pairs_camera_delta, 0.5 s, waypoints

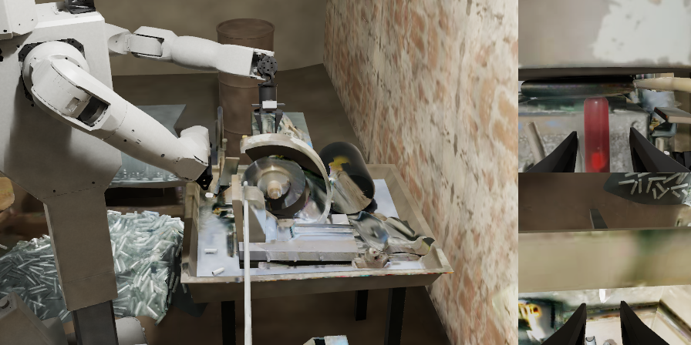R -199 46 2355, 5 77 63, -7 -63 77, 27. L 29 -127 2050, 2 99 14, -100 2 -4, 43. Camera 1260, 0 -87 -50

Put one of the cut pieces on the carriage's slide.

R: position x=-18 y=-29 z=-89 rotation rx=-0.4 ry=-1.0 rz=-0.4 grip=+1 | L: position x=+0 y=+0 z=+0 grip=+1
